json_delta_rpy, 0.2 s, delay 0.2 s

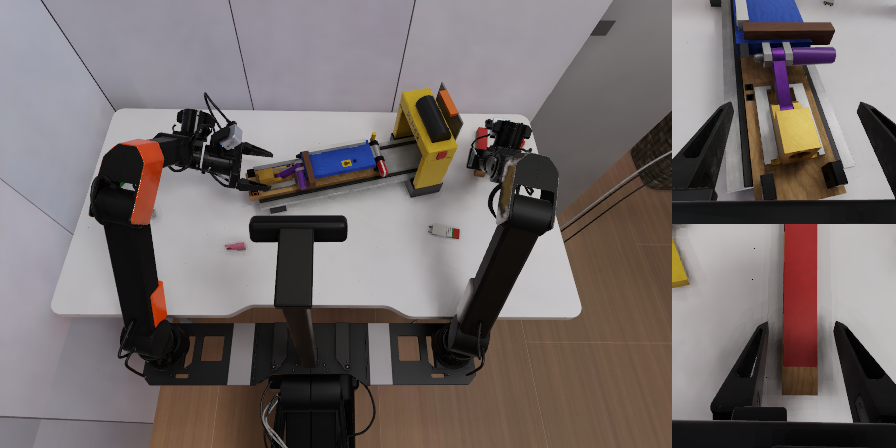R 469 -452 29, 67 -14 -73, -19 -98 2, 49. L 369 104 107, 0 -94 -34, -99 -5 13, 96. Camera -178 -37 896, 46 -2 -89, -1 -100 2

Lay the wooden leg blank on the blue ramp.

{"right": {"position": {"x": 3.2, "y": -0.9, "z": -4.0}, "grip": 0.40}, "left": {"grip": 1.00}}
